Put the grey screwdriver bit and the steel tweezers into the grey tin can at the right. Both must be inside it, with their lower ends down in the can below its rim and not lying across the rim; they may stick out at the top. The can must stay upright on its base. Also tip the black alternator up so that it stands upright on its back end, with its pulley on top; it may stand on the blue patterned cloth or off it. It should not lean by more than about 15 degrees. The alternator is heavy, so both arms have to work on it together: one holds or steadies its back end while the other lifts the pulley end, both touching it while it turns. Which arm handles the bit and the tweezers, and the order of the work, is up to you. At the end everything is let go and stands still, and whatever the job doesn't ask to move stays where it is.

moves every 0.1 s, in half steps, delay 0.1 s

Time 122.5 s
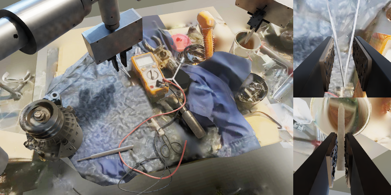C561 R585628385523594527423500564007e643565314 L479641356501600502581498559020e447546272

R497516497 L515484498499498498500
R500516500 L516480496499496496500
R502516501 L518478496499496496500
R500518500 L516478494497494495500
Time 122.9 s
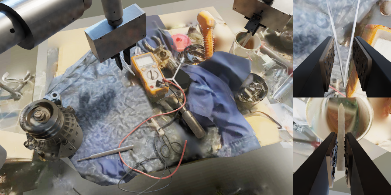C561 R584632385522594527424500564007e641567312 L482638355503600501579497561020e446545272

R500518500 L516480494497494495500
R501516498e492512485 L516480496
R500512500e492512485 L513484497499498498500
R501514498 L514484495499496498500
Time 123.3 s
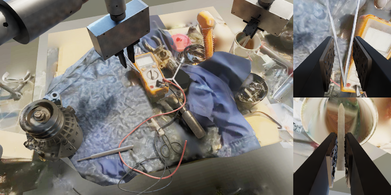C561 R584635385523594527423500564007e640569311 L486634354506600499577496564020e445544273

R500516500 L518482495497494495500
R500516500 L520482495497496495500
R500514500 L520480495499496496500
R500516500 L520480495497494495500
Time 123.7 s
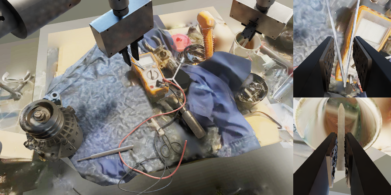C561 R584638385522594527423500564007e639569309 L490630353509600498574495567020e445543273

R501516498 L516482494497494497500
R501512498 L520484495497494495500
R500510500 L522488494496490491500
R500510500e491508487 L525488492494488490500
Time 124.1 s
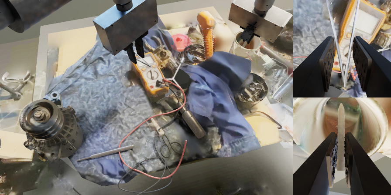C561 R584641385522594527423500564007e639570309 L494626352513599496570493571020e445542273

R500510500e491510487 L525488492494490492500
R501510498 L522488494496492493500
R501504498 L522490494496490491500
L525492492494488490500
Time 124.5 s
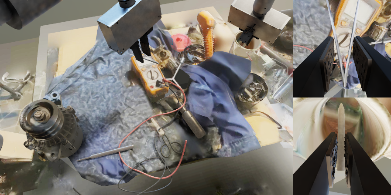C561 R584643385523594527423500564007e637571307 L498623351520598494564492576020e445542273

L525492492494488490500
L525492492496488491500
L519494493496492493500
R500500500500500500516 L518494495496492493500
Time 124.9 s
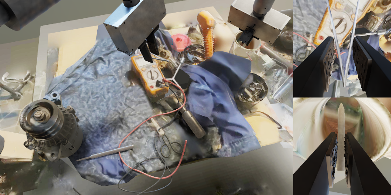C561 R584643385523594527423500564007e637571307 L504621349528596492556490582020e444543273

R500500500500500500516 L524492494496490493500
R500500500500500500508e492506492 L525492490494488490500
Re492506490 L525492492494488490500
L518496495496492493500e503514495
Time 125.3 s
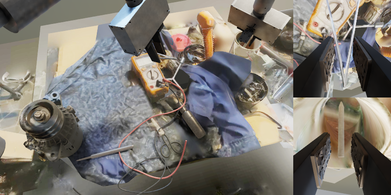C561 R585643385523594527424500564023e637572306 L508619348534594491549490587020e444544272

R500498500 L518494495496492493500e503516495
R500494500 L525492492494490490500
R500492500 L527492491494488490500
R500492500 L525492490494488490500
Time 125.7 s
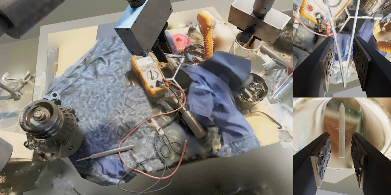C561 R585643385523594526424500564023e636572306 L513618346541591491541491591020e444547271

R500494500 L518496495496492493500
R500486500 L518496495496492493500
R500476500 L525492492496488493500
R499472502 L525492492494488490500
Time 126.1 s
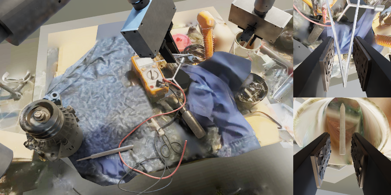C561 R585640384523594526423501564023e637572306 L518616345547588491533491594020e443549270

R499472502 L525492492494490490500
R500480500e495502495 L521494493496492493500
R500480500e493504494 L516496494498492493500
R500474500 L516496494495492495500
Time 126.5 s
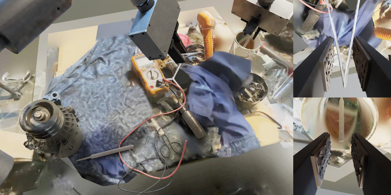C561 R585634385523594527424500565023e637571307 L523614343553584492526493596020e442551268

R500474500 L516496494495492495500
R500478500 L516494496498492493500
R500480500 L514496495497494495500
R500482500 L512498495497496495500
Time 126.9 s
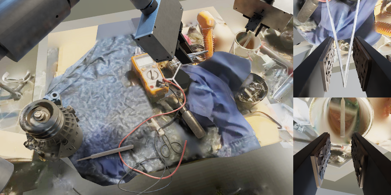C561 R585630384523594526424501564023e636571307 L526613342557582493520494598020e441553267

R500484500 L511496497497496495500
R499484502 L511498497497494497500
R499490502 L507498498
L507498498499498498500
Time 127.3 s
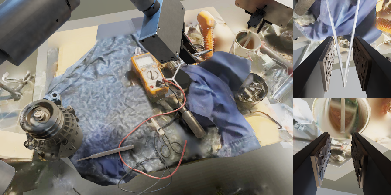C561 R585627385523594526424501564023e636570308 L529613342560580494516496599020e441555266

Re492506492 L509498496499496496500
Re492506490 L511498497499496496500
L509498496499496498500
L507496498499496498500
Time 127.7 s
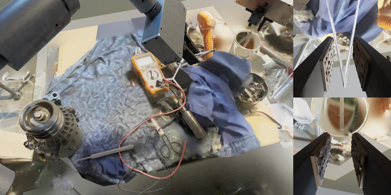C561 R585626385523594527424500565023e635570307 L531612341562578495513496599020e441556265

L507498498499496498500
L507500498499496498500
L507498498
L504498499499498498500
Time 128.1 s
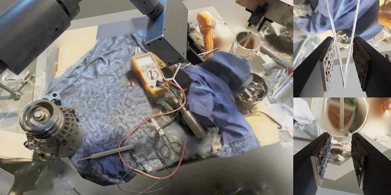C561 R585626385523594527424500565023e635570307 L532611340564577495510497599020e440557264

L504500499
L505500497499498498500
L505498497
Re492506492 L504498499499498498500
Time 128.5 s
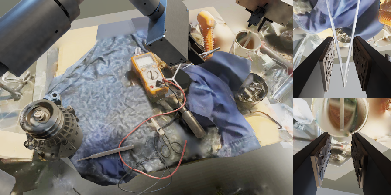C561 R585626385523594527424500565023e635570307 L533611340565576496509498600020e440558264

Re492506490 L504498499
L504500499499498498500
L504500499
L504498499498498499500
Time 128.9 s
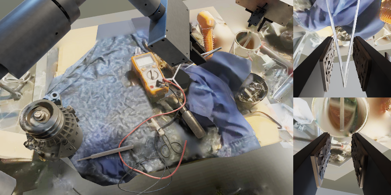C561 R585626385523594526424500565023e634571306 L534611340566575496508498600020e440558264

L504498499498496499500
L505500497
hold
hold
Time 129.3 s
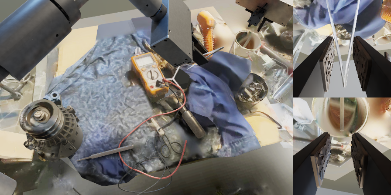C561 R585626385523594526424500565023e634571306 L535610340567575496506500600020e440559263

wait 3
R499500498501502502500e502502499
R489500495501506511500e511506497
R476502487501512521500e518510495
R464502480500518531500e527514491
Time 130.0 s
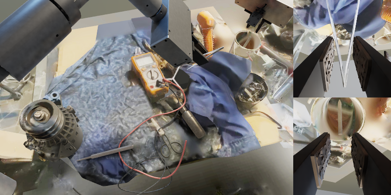C561 R582626384518595526426496567023e636572305 L535610340567574496506500600020e440559263

R457498474500524537500e536518489
R453490467497526543500e543520487
R449482459493528548500e548522484
R447472450490532551500e551522479
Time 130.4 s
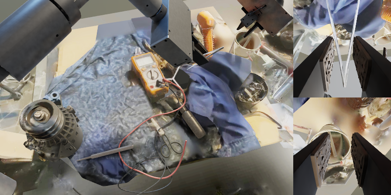C561 R572624377493597524444476580023e644576303 L535610340567574496506500600020e440559263

R446462440484532552500e554522477
R450452433480530551500e554520475
R456444426477528548500e555518473
R461440421473526545500e555516473
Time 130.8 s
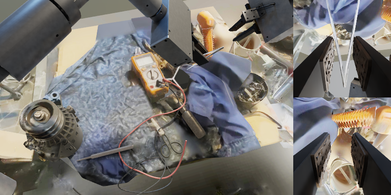C561 R560615364461590518477472593023e655581298 L535610340567574496506500600020e440559263

R468438421472522542500e551514472
R475440423472518536500e547512473
R483446427473516530500e539508477
R488454439477512523500e534506480
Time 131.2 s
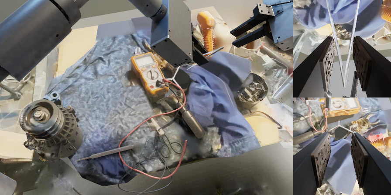C561 R553601347438578508499489599023e665583292 L535610340567574496506500600020e440559263

R494466455483506516500e522504487
R497480474489504509500e513502491
R501494490e505500497
hold
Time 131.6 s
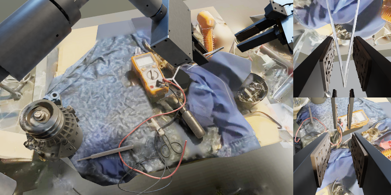C561 R551595338430571503505500600023e670584290 L535610340567574496506500600020e440559263

hold
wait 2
R489504501
R482510504
R482512504
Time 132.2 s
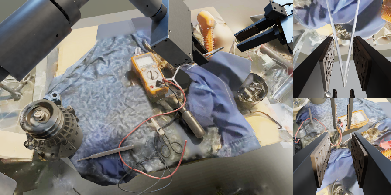C561 R551596339430571504505500600023e669584290 L535610340567574496506500600020e440559263

R483510502
R485510502
R489506501
R492506500
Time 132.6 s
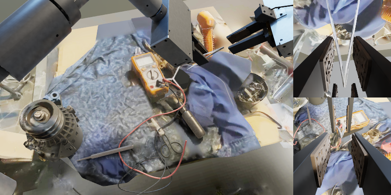C561 R547598339430571504506500600023e667585290 L535610340567574496506500600020e440559263

R491508502
R489508501
R490506499
R492506500
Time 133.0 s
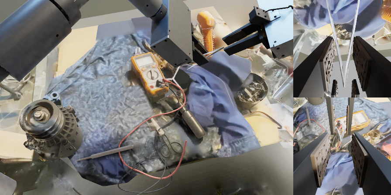C561 R545599339430571504506500600023e666585290 L535610340567574496506500600020e440559263

R494506500
R494506500
R496504501
R496502501
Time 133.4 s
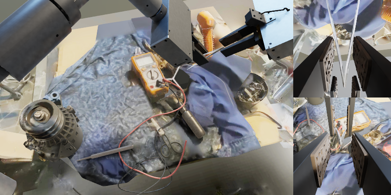C561 R544601339430571504506501600023e665585290 L535610340567574496506500600020e440559263

R496504501
R496504501
R496504501
R494504500
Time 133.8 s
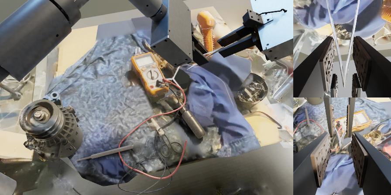C561 R543601340430571504506501600023e664585290 L535610340567574496506500600020e440559263

R494504498
R496504499
R496504501
R496506501
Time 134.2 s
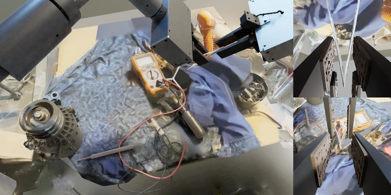C561 R542602340430571504506501600023e663585290 L535610340567574496506500600020e440559263

R494506500
R496502499
R500500500500500500478
R500500500500500500478
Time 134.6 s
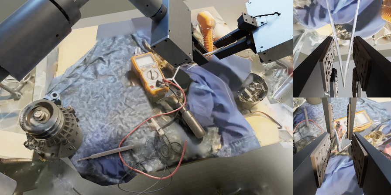C561 R541603340430571504506501600015e663585289 L535610340567574497506500600020e440559263

R500500500502500501493
R500500500500500500493
R500500500500500500493
hold
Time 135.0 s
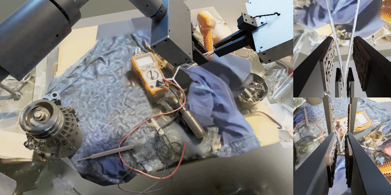C561 R541603340430571504506500600008e663585289 L535611340567575497505499600020e440559263

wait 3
L500500500501500498530
L500500500501500498530
L500500500500500500512
hold
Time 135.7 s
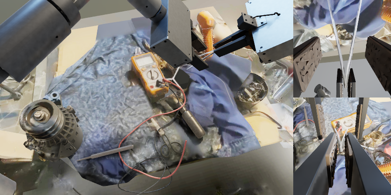C561 R541603340430571504506500600008e663585289 L535611340567574497506499600050e440559263

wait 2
L492490500
L483482502
L487486501
L487484501
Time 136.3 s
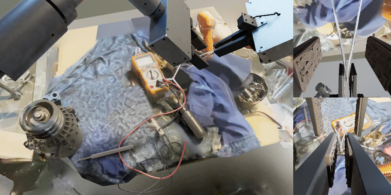C561 R541603340430571504506500600008e663585289 L534609339567574496506499600050e439558263

L485480500
L483478502
L489484501
L493484502
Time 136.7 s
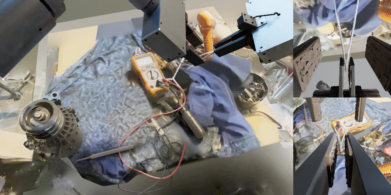C561 R541603340430571504506500600008e663585289 L531605339567574496506500600050e437557263

L493476502
L491472502
L490474499
L494482500
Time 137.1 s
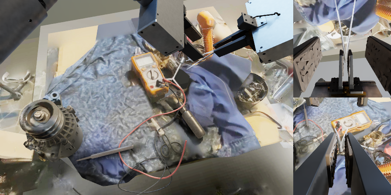C561 R541603340430571504506500600008e663585289 L529600339567574496506500600050e435556263

L498492501
hold
hold
hold
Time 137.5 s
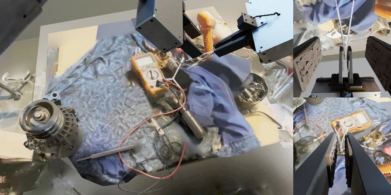C561 R541603340430571504506500600008e663585290 L529599339567574496506500600050e435555264

R508506515500502494493e495496509
R532516550497510481493e485486525
R563524590494520467493e474474543
R591520616493530459493e466462557
R614506624488540451493e459452566
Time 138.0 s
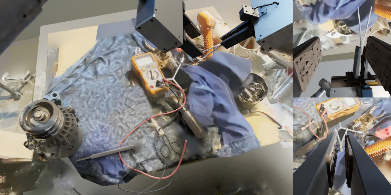C561 R551608353445583508516501599008e658581296 L529599339567574496506500600050e435555264

R626488615484544450493e455444567
R624472594483546456493e459442561
R609462565485544463493e464446550
R583460539487534472493e471456538
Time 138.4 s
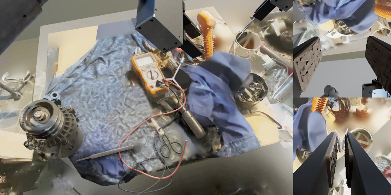C561 R578605375481598510549501587008e650571309 L529599339567574496506500600050e435555264

R547472519492520483493e481470524
R515488506498508493493e492488508
hold
hold
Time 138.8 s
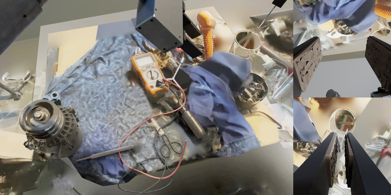C561 R587600379492599507560499580008e647565314 L529599339567574496506500600050e435555264

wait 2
R500512500
R502524501
R502528499
R502528499
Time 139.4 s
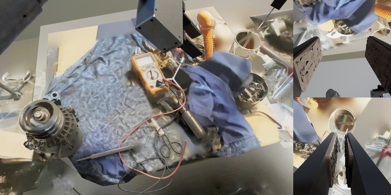C561 R587603379493599507561499580008e647566313 L529599339567574496506500600050e435555264

R501528498
R500526500
R500526500
R501528498
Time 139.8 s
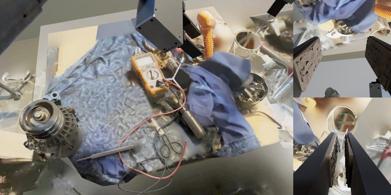C561 R587609379493599507561499579008e648568311 L529599339567574496506500600050e435555264

R502528499
R502528499
R502528499
R502526499
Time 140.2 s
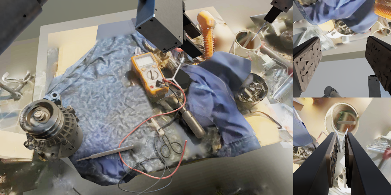C561 R588614379493599507561499580008e648570309 L529599339567574496506500600050e435555264

R501526498
R500528500
R500528500
R501528498
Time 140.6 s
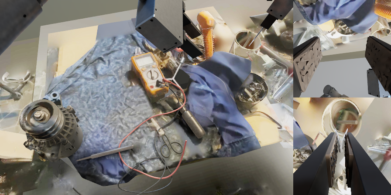C561 R588620379493599507561499580008e649572308 L529599339567574496506500600050e435555264

R501524498
R500524500
R500526500
R501528498
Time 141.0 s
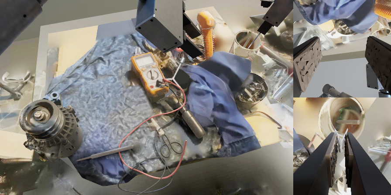C561 R588626379493599507561499580008e649573306 L529599339567574496506500600050e435555264

R500522500
R500522500
R500526500
R501524498
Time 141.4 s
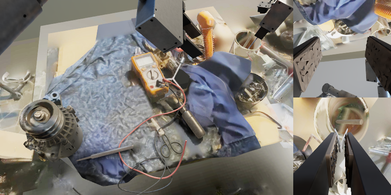C561 R588631379493599507561499580008e649575305 L529599339567574496506500600050e435555264

R501520498
R500520500
R500512500
hold
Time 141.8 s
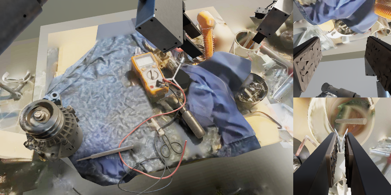C561 R588635379493599507561499580008e649575304 L529599339567574496506500600050e435555264

R500500500500500500523
R500500500500500500523
R500500500500500500513
hold
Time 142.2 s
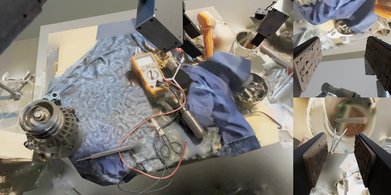C561 R588636379493600507561499579030e649576304 L529599339567574496506500600050e435555264

hold
hold
R500492500
R500484500
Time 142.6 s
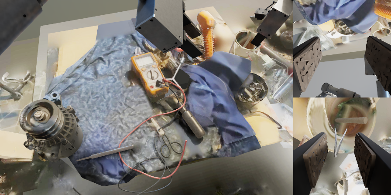C561 R588635379493600507561499580030e649576304 L529599339567574496506500600050e435555264

R500476500
R500472500
R499472502
R500472500
